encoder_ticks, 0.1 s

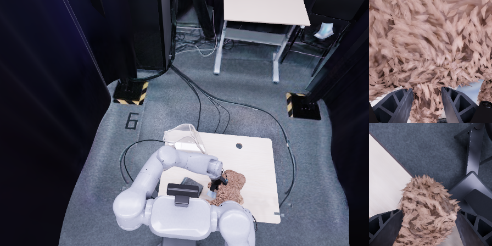R joints -152 -75 106 -128 131 -38 -59, 61 -310 107, 4 -3 -100, -71 70 -5, 53. L joints 20 -105 34 -61 -53 29 -33, 244 -213 114, -21 -28 -94, -91 41 8, 31. Camera -107 -4 1539, 48 2 -87, 9 -100 2
318,1198,3258,589,3540,1614,1372,53,2274,852,2435,1352,1440,2381,1673,31

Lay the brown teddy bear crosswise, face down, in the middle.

348,1279,3295,632,3562,1691,1335,13,2299,877,2396,1328,1395,2440,1750,0
